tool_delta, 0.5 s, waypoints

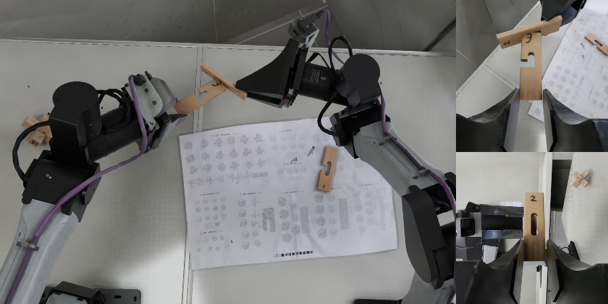R 28 817 254, -97 -2 24, -2 100 0, 27. L -86 799 207, 78 38 50, 54 0 -84, 27. Camera 1028, 0 99 17, 100 0 0

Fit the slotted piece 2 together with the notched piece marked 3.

R497498540501516500473 L496473486509501497473
